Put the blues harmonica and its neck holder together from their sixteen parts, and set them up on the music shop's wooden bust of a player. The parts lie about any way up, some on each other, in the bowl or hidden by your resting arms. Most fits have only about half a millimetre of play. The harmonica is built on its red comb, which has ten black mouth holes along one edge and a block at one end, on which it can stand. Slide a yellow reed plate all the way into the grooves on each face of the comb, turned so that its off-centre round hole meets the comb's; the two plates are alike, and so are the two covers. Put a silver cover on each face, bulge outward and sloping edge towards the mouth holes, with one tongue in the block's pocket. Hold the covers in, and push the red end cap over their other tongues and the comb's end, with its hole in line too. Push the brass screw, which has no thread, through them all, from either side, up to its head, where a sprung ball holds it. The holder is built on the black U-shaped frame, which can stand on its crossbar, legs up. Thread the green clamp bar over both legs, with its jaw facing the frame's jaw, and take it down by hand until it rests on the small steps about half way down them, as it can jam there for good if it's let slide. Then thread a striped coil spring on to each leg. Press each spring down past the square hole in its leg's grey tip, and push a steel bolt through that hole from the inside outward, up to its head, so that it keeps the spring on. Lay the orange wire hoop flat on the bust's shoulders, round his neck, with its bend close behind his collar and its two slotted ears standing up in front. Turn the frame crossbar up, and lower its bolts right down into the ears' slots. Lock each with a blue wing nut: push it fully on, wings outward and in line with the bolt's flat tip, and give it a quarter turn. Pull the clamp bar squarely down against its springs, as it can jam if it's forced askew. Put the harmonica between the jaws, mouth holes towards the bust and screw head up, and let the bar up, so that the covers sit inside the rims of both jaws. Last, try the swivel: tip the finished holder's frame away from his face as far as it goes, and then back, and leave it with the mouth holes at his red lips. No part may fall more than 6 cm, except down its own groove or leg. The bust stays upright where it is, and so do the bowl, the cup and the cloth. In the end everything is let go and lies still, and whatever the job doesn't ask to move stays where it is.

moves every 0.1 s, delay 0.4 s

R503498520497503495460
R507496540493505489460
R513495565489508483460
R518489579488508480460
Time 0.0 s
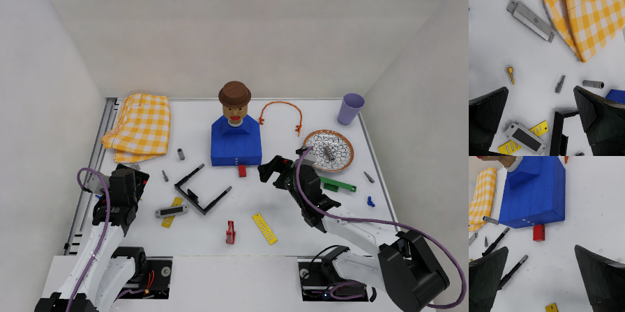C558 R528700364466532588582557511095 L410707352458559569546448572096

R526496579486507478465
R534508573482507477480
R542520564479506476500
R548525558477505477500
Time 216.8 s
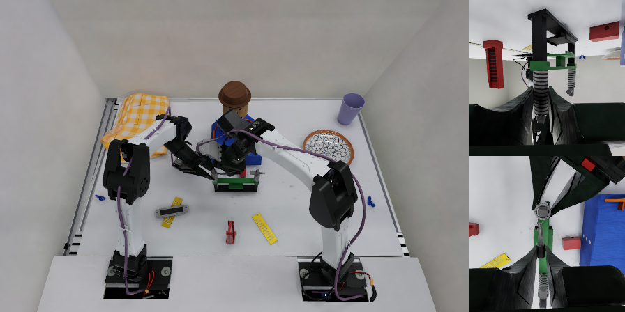C558 R490699358449586498498501600012 L478708359561571464551500586021

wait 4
L499504501
L498508501501501502490
L497512502502501502490
L496515503503501503490
L496518503503501504490
L495520503503501505490
L494519504503501505490
L494521504504502506490
L493523505504502507490
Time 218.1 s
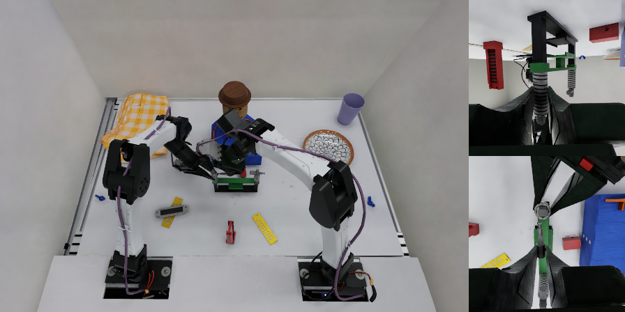C558 R490699358449586498498501600012 L479709359561571464551499586020

L492525504504502507490
L492525504504502507490
L493524504504502507490
L493524504504502507490
L493523504504502507490
L493523504504502507490
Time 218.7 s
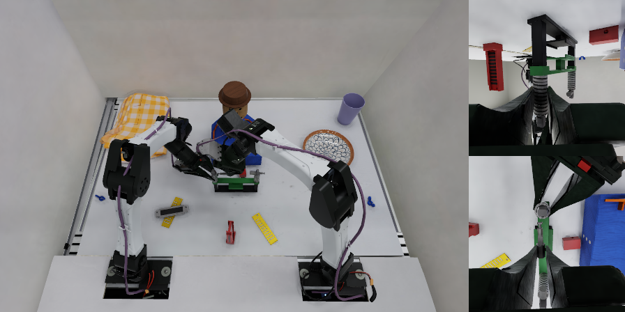C558 R490699358449586498498501600012 L479709359561571464551499586020

L493523504503502507490
L493523504503502507490
L493523504503502507490
L493526504504502507490
L493528504504502507490
L493531504504502507490
L493531504504502507490
L493530504504502508490
L493530504504502508490
L492529504504502508490
L492529504504503508490
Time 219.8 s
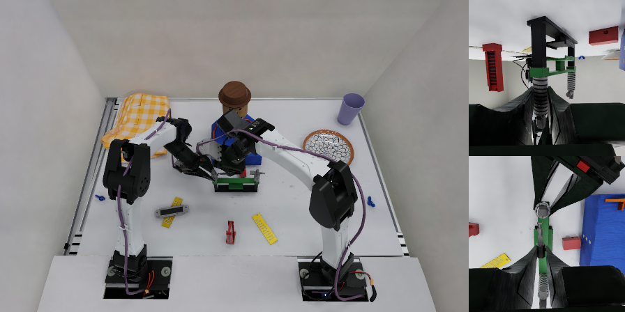C558 R490699358449586498498501600012 L479710359562570465551499586020

L492529504504503509490
L492529504504503509490
L492529504504503509490
L492531504504503509490
L492533504504503509490
L492533504504503509490
L492532504504503509490
L492532504504503509490
L492532504504503509490
L492532504504503509490
L492532504504503509490
L492532504504503509490
L492532504504503509490
R497500501500501498490 L492531504504503509490
R494500502500502497490 L492531504504503509490
R494500502500503496490 L492531504504503509490
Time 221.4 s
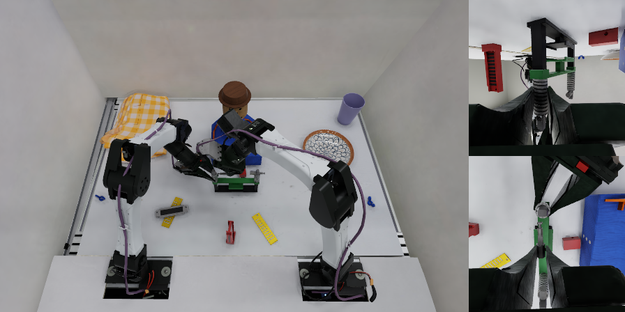C558 R490699358449586498498501600012 L479711359563569464550499586020

R498505501499503496490 L492531504504503509490
R500507498499502495490 L492531504504503509490
R500507496499501496490 L492531504504503509490
R499506497500501497490 L492531504504503509490
R499506497 L492531504504503509490
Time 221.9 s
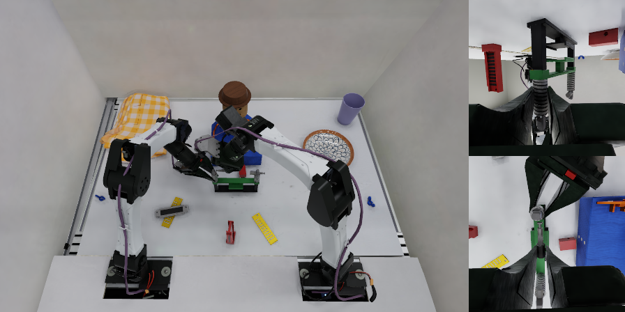C558 R489697360449586500500500600012 L479711359563569464550499586020

R499506497 L492531504505503509490
R499505497 L492531504504503509490
R500505498 L492531504504503509490
R501505499 L492531504504503509490
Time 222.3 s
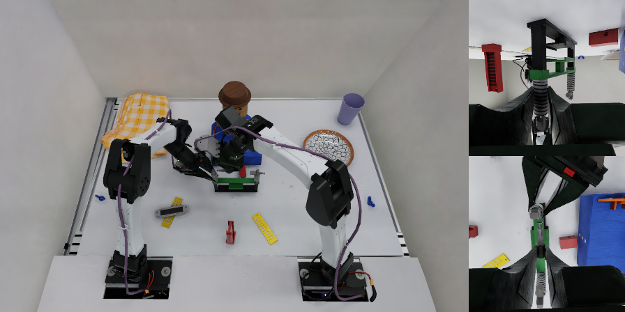C558 R489697360450587500501501600012 L479711359563569464550499586020

R501504500 L492531504505503509490
R501503500 L492531504505503509490
R501503499 L492531504505503509490
R501503499 L492531504504503509490
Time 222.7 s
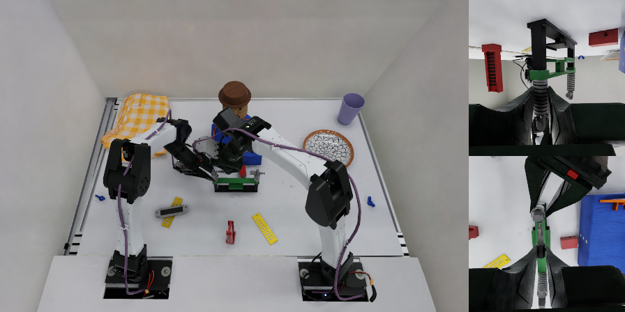C558 R489697359451587500501501600012 L479711359563569464550499586020

R501502499 L492530504504503509490
L492530504505503509490
L492530504504503509490
L492530504505503509490
L492530504504503509490
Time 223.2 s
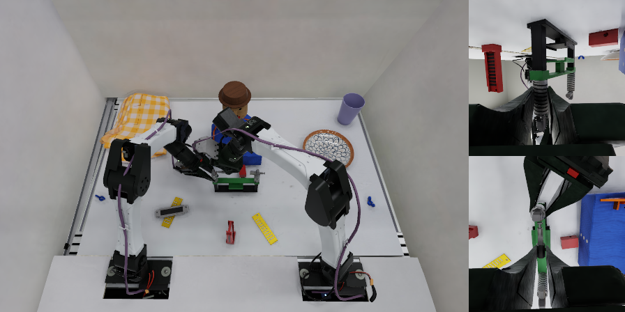C558 R489698359452588500502501600012 L479711359563569464550499586020

L492530504505503509490
L492530504504503509490
L492530504504503509490
R499499500 L492530504504503509490
R499499499 L492530504504503509490
R499499499 L492530504504503509490
R498499499 L492530504505503509490
R497498499 L492530504505503509490
R496498499 L492530504505503509490
R495498499 L492530504504503509490
R494498499 L492530504505503509490
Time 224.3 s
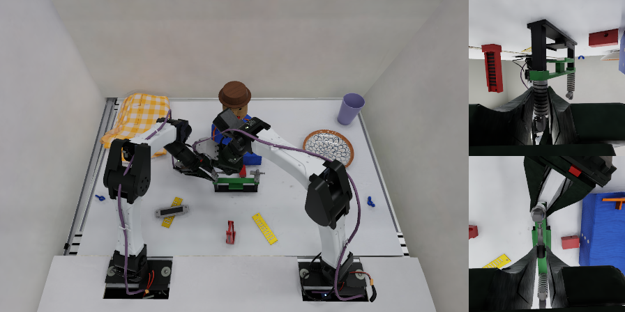C558 R489699359452588500502501600012 L479711359563569464550499586020

R493498500 L492530504505503509490
R492498501 L492530504505503509490
R491498502 L492530504505503509490
R490497503 L492530504505503509490
R488494504 L492530504504503509490
R485494504 L492530504504503509490
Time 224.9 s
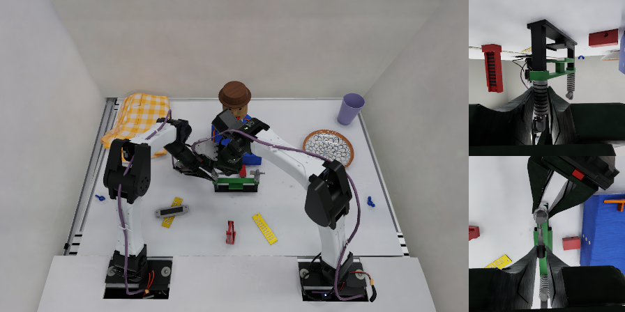C558 R488699358452588499501502600012 L479711359563569464550499586020

R486494504 L492530504504503509490
R483494504502499502490 L492529504505503509490
R480494504502499503490 L492529504505503509490
R480494504502499504490 L492529504504503509490
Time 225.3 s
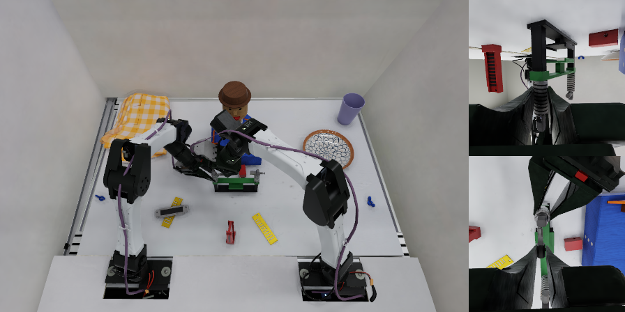C558 R488700358454589498502503600012 L479711359563569464550499586020

R500500500500500500490 L492529504505503509490
L492529504505503509490
L492529504504503509490
L492529504505503509490
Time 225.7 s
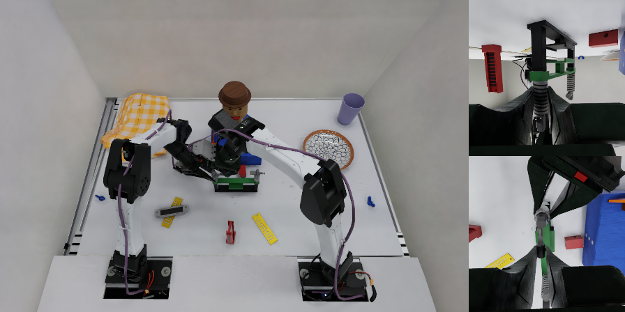C558 R488700358456590498503504600012 L479711359563569464550499586020

L492529504505503509490
L492529504505503509490
R499498500 L492529504505503509490
R499498500 L492529504504503509490
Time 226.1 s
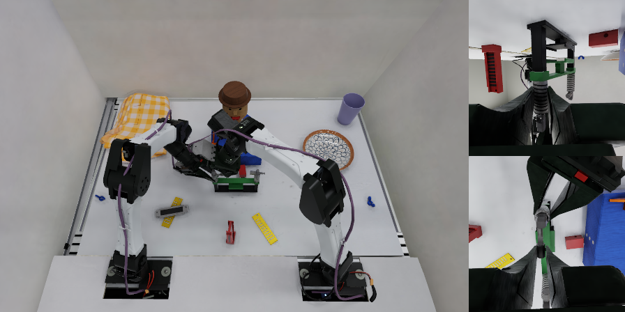C558 R488700358457590498503504600012 L479711359563569464550499586020

R499497500 L492529504504503509490
R501495501500500500490 L492529504504503509490
R502493503 L492529504505503509490
R502491504 L492529504505503509490
R502489505 L492529504505503509490
R502488505 L492529504505503509490
R501490505 L492529504504503509490
R501494504 L492529504504503509490
R501496504 L492529504505503509490
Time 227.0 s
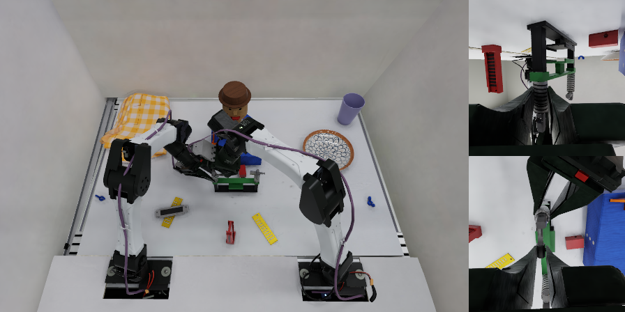C558 R488700358456590498503504600012 L479711359563569464550499586020

R501497504 L492529504505503509490
R500497504 L492529504505503509490
R500498503 L492529504504503509490
R500500502 L492528504505503509490
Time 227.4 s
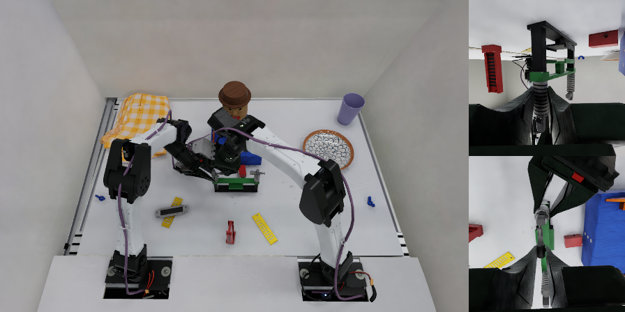C558 R488698358456590498503504600012 L479711359563569464550499586020

L492528504505503509490
L492529504505503509490
L492528504505503509490
L492528504505503509490
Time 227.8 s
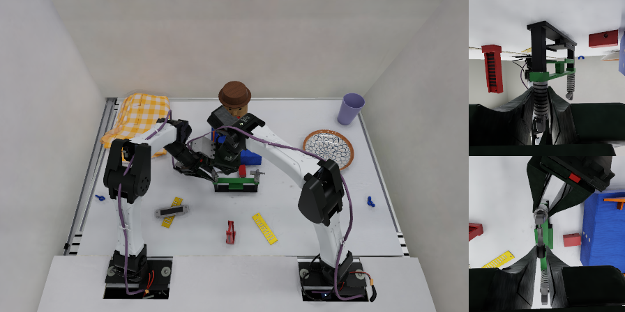C558 R488697359457590498503504600012 L479711359563569464550499586020

R500502500 L492528504504503509490
L492529504504503509490
R499502500 L492529504505503509490
R498502499 L492529504505503509490
R497502498 L492528504505503509490
R496502498 L492528504505503509490
R496501499 L492529504504503509490
R495501500 L492528504505503509490
R494500500 L492528504505503509490
R493500499 L492528504504503509490
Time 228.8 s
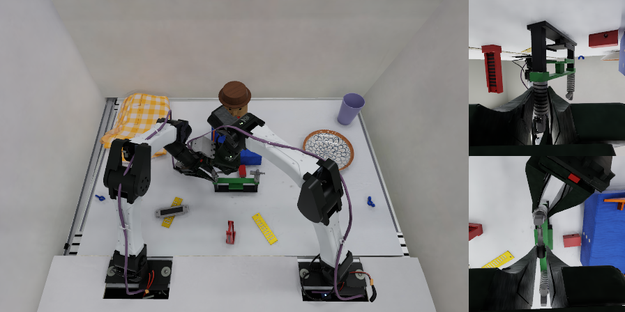C558 R488698359457590497503504600012 L479711359563569464550499586020

R492499500 L492528504505503509490
R492500500 L492528504504503509490
R492500500 L492528504504503509490
R492499500 L492528504505503509490
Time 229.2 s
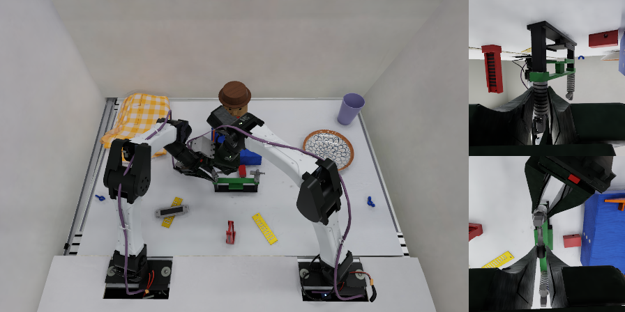C558 R488698359457590497503505600012 L479711359563569464550499586020

R492499500 L492528504505503509490
R492499500 L492528504505503509490
R493499500 L492528504504503509490
R496499500 L492528504504503509490
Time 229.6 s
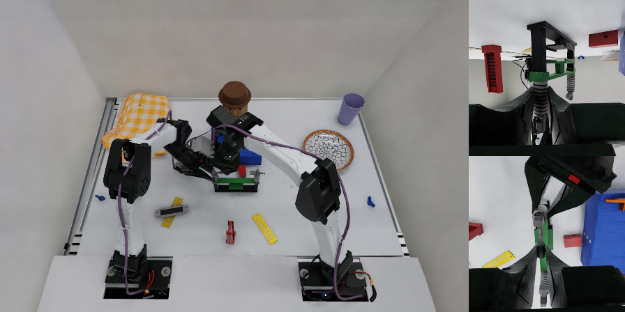C558 R488698359458590496503506600012 L479711359563569464550499586020

L492528504505503509490
L492528504505503509490
L492528504505503509490
R499500500 L492528504505503509490
L492528504505503509490
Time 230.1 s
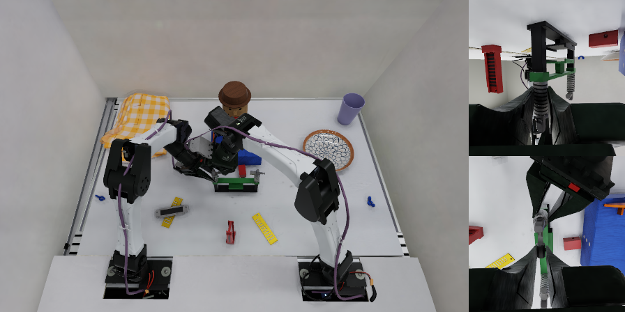C558 R486698359457590497503505600012 L479711359563569464550499586020

R498500500 L492528504504503509490
R497500500 L492528504505503509490
R497500500 L492528504504503509490
R496500500 L492528504505503509490
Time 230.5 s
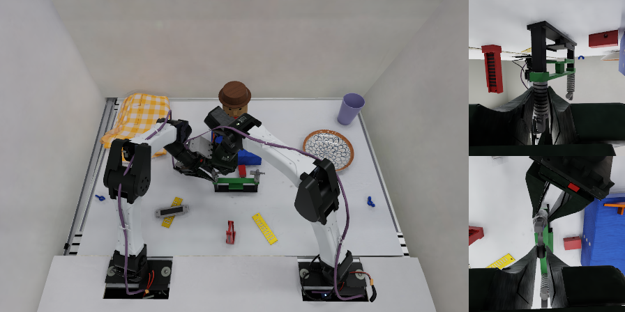C558 R486698359457590497503505600012 L479711359563569464550499586020

R496500500 L492528504505503509490
R495500500 L492528504505503509490
R494499500 L492528504505503509490
R493499500 L492528504504503509490
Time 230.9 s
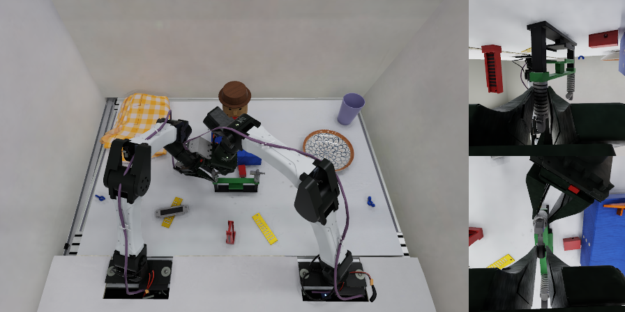C558 R485698359457590498503504600012 L479711359563569464550499586020

R492499500 L492528504504503509490
R496498500 L492528504505503509490
R497498500 L492528504505503509490
R497498500 L492528504505503509490
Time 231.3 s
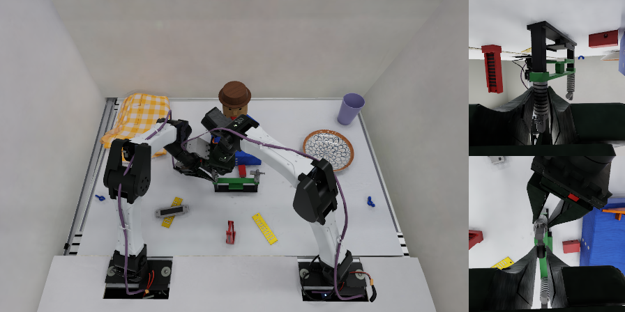C558 R483698359456590498503503600012 L479711359563569464550499586020

R497498500 L492528504505503509490
R495498500 L492528504504503509490
R493498499 L492528504504503509490
R491498499 L492528504504503509490
